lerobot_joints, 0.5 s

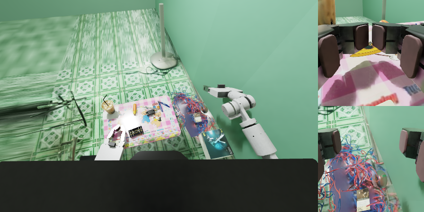R joints 109 -88 71 80 -9 -53 -157, 715 -426 141, 74 0 -68, -2 -100 -1, 101. L joints -57 -92 120 -57 -19 -62 25, 432 281 45, 98 -17 -10, -17 -98 -2, 15. Torso joints 11. Base. Camera 64 -1 958, 51 0 -86, -1 -100 0
{"right_j1.pos": 109.3, "right_j2.pos": -87.9, "right_j3.pos": 70.8, "right_j4.pos": 80.4, "right_j5.pos": -8.8, "right_j6.pos": -53.4, "right_j7.pos": -157.5, "right_grip.pos": 100, "left_j1.pos": -57.5, "left_j2.pos": -91.8, "left_j3.pos": 120.2, "left_j4.pos": -56.8, "left_j5.pos": -18.5, "left_j6.pos": -61.6, "left_j7.pos": 24.7, "left_grip.pos": 15, "t1.pos": 10.9, "forward.pos": 0.0, "left.pos": 0.0, "turn_left.pos": 0.0}

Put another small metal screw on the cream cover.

{"right_j1.pos": 109.3, "right_j2.pos": -87.9, "right_j3.pos": 70.8, "right_j4.pos": 80.4, "right_j5.pos": -8.8, "right_j6.pos": -53.4, "right_j7.pos": -157.5, "right_grip.pos": 100, "left_j1.pos": -55.4, "left_j2.pos": -90.6, "left_j3.pos": 120.2, "left_j4.pos": -57.0, "left_j5.pos": -18.1, "left_j6.pos": -63.4, "left_j7.pos": 24.4, "left_grip.pos": 15, "t1.pos": 10.9, "forward.pos": 0.0, "left.pos": 0.0, "turn_left.pos": 0.0}
